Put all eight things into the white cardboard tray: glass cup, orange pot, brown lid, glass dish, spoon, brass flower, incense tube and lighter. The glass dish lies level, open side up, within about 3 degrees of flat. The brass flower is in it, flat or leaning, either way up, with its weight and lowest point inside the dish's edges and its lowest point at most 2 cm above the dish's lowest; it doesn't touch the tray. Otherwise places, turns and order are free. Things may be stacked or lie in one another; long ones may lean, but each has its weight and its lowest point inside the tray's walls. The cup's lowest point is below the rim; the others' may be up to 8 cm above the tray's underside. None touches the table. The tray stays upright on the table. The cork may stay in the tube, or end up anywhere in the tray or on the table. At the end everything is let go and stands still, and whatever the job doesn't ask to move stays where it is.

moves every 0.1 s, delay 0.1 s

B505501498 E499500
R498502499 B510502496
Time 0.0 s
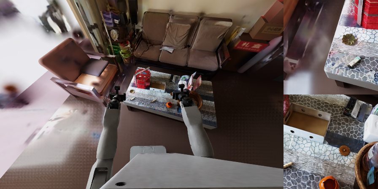C558 R587677368507559580599485503089e583649216 L447677365493559580599514499089e456649213 E500558

R498502498 B514502495
R499501499 B518503495
B519504494
B520505494
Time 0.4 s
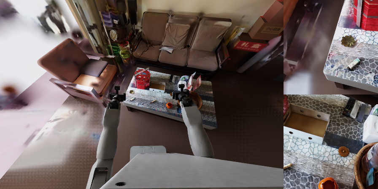C559 R581679365507559580599485503089e577651212 L441679362493559580599514499089e449651210 E500558

B520505494
B520505494
B519505494
B519504494
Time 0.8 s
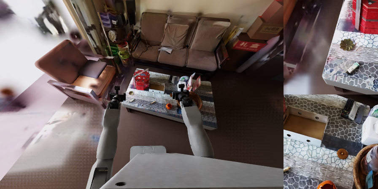C558 R586677370507559580599485503089e583650217 L447678367493559580599514499089e455650215 E500558

B519504494
B519504494
B520505494
B520505494
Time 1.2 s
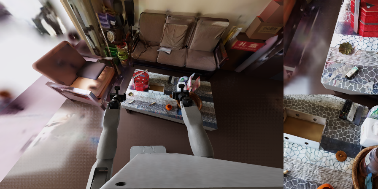C559 R582681363507559580599485503089e578654210 L442682359492559580599514499089e450654207 E500558

B520505494
B520505494
B519505494
B519505494
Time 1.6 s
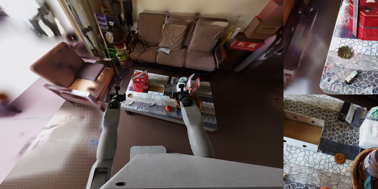C559 R583680367507559580599485502089e578652214 L443680365493559580599514499089e450652212 E500558

B519505494
B519504494
B520504494
B520504494
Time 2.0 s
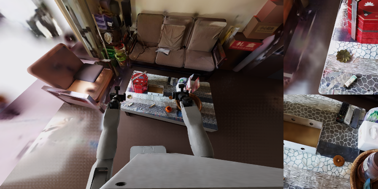C558 R584681370507559580599485503089e581654217 L444682366492559580599514500089e453654214 E500558

B520505494
B520505494
B519505493
B519505493
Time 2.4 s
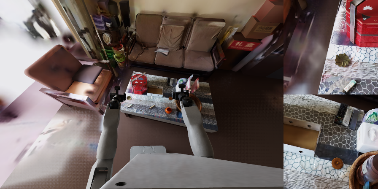C559 R582681365508559580599485502089e577654212 L442681363493559580599514498089e449654211 E500558

B519505494
B519505494
B520505494
B520504494
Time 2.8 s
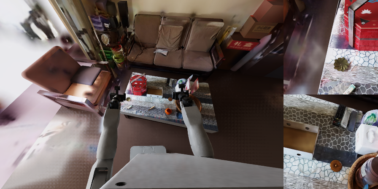C560 R586686364507559580599485503089e582658212 L446686361493559580599514499089e455658209 E500558

B520504494
B519504494
B519505494
B519505494
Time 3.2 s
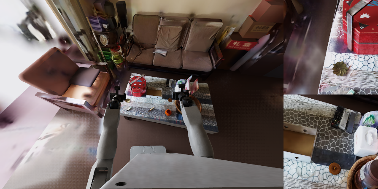C559 R581683363509559580599485500089e572655211 L441683364495559581599514496089e444655212 E500558

B519505494
B520505494
B520505494
B520505494
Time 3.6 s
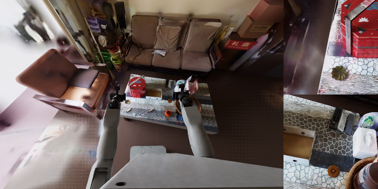C559 R580680370506559580599485504089e578652217 L440680366492559580599514500089e450652213 E500558

B520505494
B519505494
B519505494
B519504494
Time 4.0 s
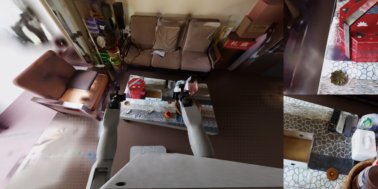C559 R582679368507559580599485503089e579652216 L442680365492559580599514500089e451652213 E500558

B519504494
B519504494
B519505494
B519505494
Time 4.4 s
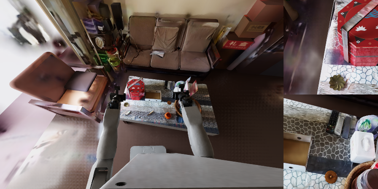C558 R583679372506559580599485504089e581652220 L443680368492559580599514500089e453652216 E500558

B520505494
B520505494
B520505494
B520505494
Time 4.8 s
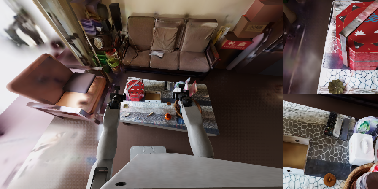C559 R582679366507559580599485503089e579651214 L443679364492559580599514499089e451651211 E500558

B519505494
B519505494
B519505494
B519505494
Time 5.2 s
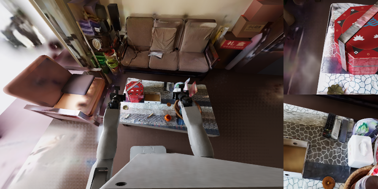C559 R583681364508559580599485502089e577653212 L443681363493559580599514498089e449653211 E500558

B519505494
B519504493
B519504494
B519504494
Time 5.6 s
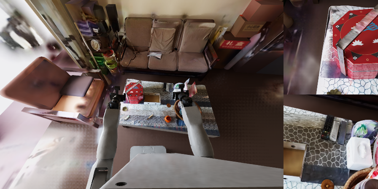C559 R583683370506559580599485504089e581656217 L443684365492559580599514500089e453656213 E500558

B520505494
B520505494
B520505494
B520505494
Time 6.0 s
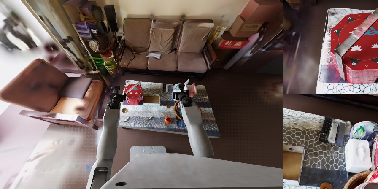C559 R582685365507559580599485503089e579657212 L442685362493559580599514499089e451657210 E500558

B519504494
B519504494
B519504494
B519504494
